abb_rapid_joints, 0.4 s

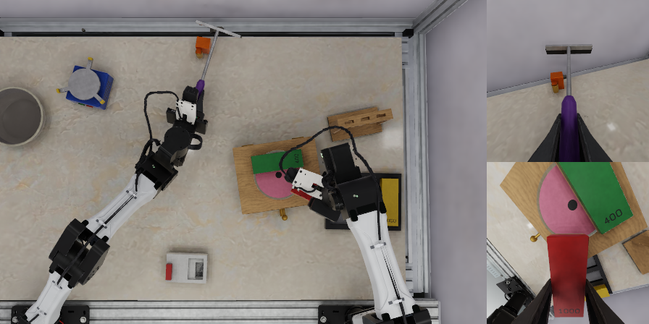R joints 16 106 98 -81 -9 -47, 327 -283 158, -4 15 -99, 89 -45 -10, 44. L joints -38 149 111 20 -19 -6, 582 12 79, 91 -30 -29, -31 -95 0, 20. Camera 355 -94 1230, 5 -1 -100, 0 -100 1
T_ROB_R: MoveAbsJ [16.0,105.9,97.9,-81.2,-8.6,-47.2], vmax, fine, tool0;
T_ROB_R: g_MoveTo 43.8;
T_ROB_L: MoveAbsJ [-38.1,148.9,110.6,20.2,-19.2,-5.7], vmax, fine, tool0;
T_ROB_L: g_MoveTo 20.0;

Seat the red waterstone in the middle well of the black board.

T_ROB_R: MoveAbsJ [8.3,99.1,89.1,-77.1,-8.2,-31.2], vmax, fine, tool0;
T_ROB_R: g_MoveTo 0.0;
T_ROB_L: g_MoveTo 0.0;
